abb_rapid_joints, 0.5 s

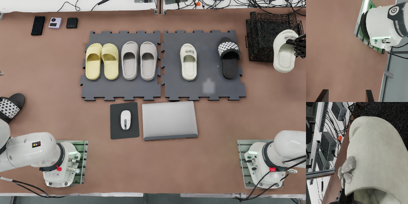R joints -12 -15 -13 -149 78 134 -32, 507 -614 289, 68 50 -54, -44 -32 -84, 4. L joints 14 18 31 -115 3 85 112, 247 812 206, -63 -37 -68, -65 -22 73, 51. Camera -44 24 1036, 32 2 -95, 0 -100 -2
T_ROB_R: MoveAbsJ [-12.3,-15.2,-12.6,-148.8,78.5,133.5,-32.2], vmax, fine, tool0;
T_ROB_R: g_MoveTo 4.1;
T_ROB_L: MoveAbsJ [14.0,18.5,30.8,-114.8,3.1,85.1,111.9], vmax, fine, tool0;
T_ROB_L: g_MoveTo 50.9;

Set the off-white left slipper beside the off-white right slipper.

T_ROB_R: MoveAbsJ [-6.8,-9.4,-7.1,-143.3,88.2,139.5,-36.1], vmax, fine, tool0;
T_ROB_R: g_MoveTo 0.0;
T_ROB_L: MoveAbsJ [21.0,24.5,32.9,-109.1,-3.5,82.8,113.9], vmax, fine, tool0;
T_ROB_L: g_MoveTo 50.7;
